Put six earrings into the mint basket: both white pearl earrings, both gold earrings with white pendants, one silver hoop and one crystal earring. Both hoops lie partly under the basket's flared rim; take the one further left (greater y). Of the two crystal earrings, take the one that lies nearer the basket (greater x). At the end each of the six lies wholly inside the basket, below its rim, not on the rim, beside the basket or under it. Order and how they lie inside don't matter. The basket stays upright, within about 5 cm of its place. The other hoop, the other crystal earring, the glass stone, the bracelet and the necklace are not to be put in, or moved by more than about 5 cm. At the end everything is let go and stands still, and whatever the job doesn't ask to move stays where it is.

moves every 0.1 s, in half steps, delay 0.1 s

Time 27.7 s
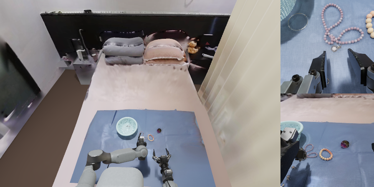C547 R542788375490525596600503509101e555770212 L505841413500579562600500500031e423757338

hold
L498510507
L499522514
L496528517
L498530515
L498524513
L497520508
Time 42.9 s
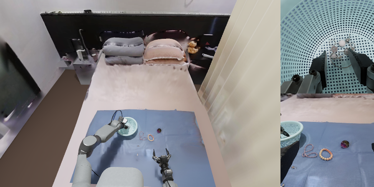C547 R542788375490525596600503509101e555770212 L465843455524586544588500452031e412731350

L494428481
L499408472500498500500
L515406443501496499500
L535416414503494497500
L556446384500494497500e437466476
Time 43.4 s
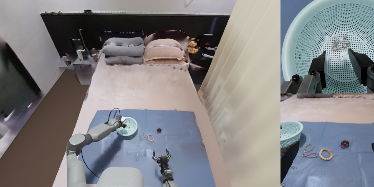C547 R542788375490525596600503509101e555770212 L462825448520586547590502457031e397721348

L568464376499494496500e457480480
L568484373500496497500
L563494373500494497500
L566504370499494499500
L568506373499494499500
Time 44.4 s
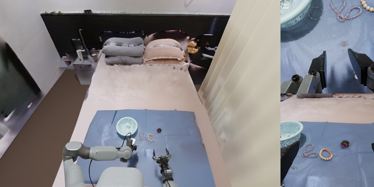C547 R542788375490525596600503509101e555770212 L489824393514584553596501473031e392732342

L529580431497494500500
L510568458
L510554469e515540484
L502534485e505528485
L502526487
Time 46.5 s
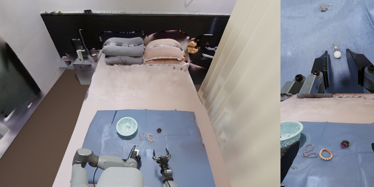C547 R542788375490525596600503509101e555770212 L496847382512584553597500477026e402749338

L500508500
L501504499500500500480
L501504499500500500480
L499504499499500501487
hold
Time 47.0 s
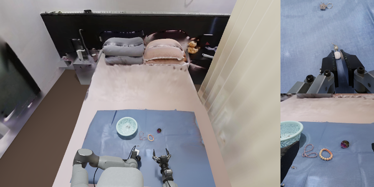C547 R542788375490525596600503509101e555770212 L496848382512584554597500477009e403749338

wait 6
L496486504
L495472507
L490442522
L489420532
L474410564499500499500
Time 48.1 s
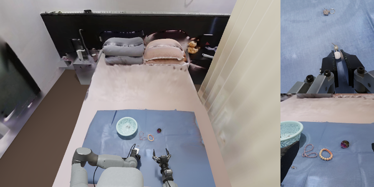C547 R542788375490525596600503509101e555770212 L494842384512584552597501477009e400746339

L466414588e456454502
L452424614500498500500e459460499
L451440615
L443448622500498500500
L440454622499498501500
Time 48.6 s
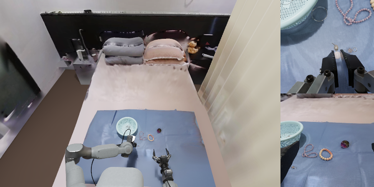C547 R542788375490525596600503509101e555770212 L486826405513586550597500475009e393735341

L439460626
L440464627499496501500e505474514
L439480626497496503500
L443490628497498500500
L452534611
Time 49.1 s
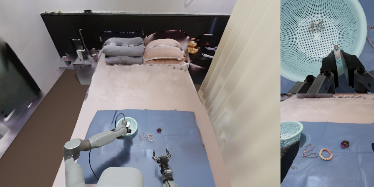C547 R542788375490525596600503509101e555770212 L473820433512588547597500475009e394729344

L456570594497496503500
L475598550496496504500e570520523
L483596529497496503500e563524516
L489576515
L491556511
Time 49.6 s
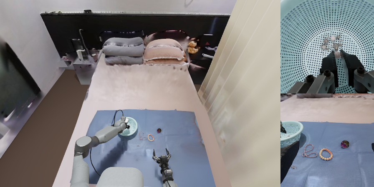C547 R542788375490525596600503509101e555770212 L468836450512588546597499476009e407731349

L494534508
L494522505
L496510504
hold
hold
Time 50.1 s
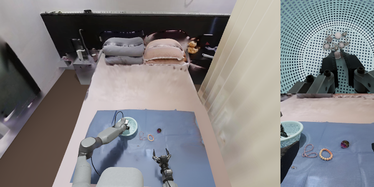C547 R542788375490525596600503509101e555770212 L467843451511588545597500477009e412735349

hold
hold
L500498500500500500510
L500498500500500500510
L497480494503502500508
L496462490504502499500
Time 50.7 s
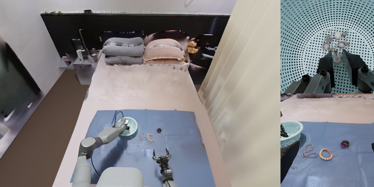C547 R542788375490525596600503509101e555770212 L467843451511588546597500476016e411734349

L495432483509504498500
L500410479510506496500e423446489
L499392463513508494540e409438480
L494386454514510495540
L491406443513510496540
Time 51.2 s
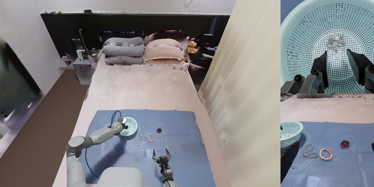C547 R542788375490525596600503509101e555770212 L464824446514584553596500473037e395725346

L496422445510508496523
L497446452507506496512
L496456466506504497505
L500470479
L501478489504502499500
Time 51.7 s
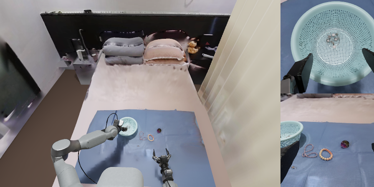C547 R542788375490525596600503509101e555770212 L462810435519580557595501468069e380718338

L500488494
L497494497
hold
hold
hold
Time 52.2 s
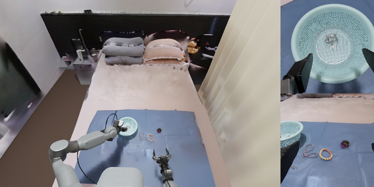C547 R542788375490525596600503509101e555770212 L462808433520579558595501468070e378717337

hold
hold
hold
hold
hold
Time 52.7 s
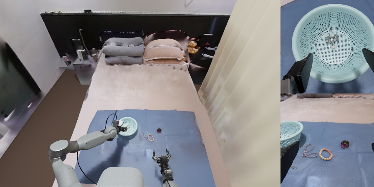C547 R542788375490525596600503509101e555770212 L462808433519579559595501468070e378717337

hold
hold
hold
hold
hold
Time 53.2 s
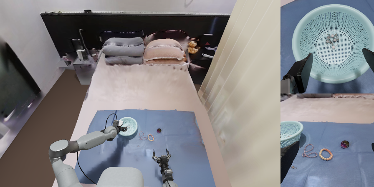C547 R542788375490525596600503509101e555770212 L462807433519579559595501468070e378717337

done
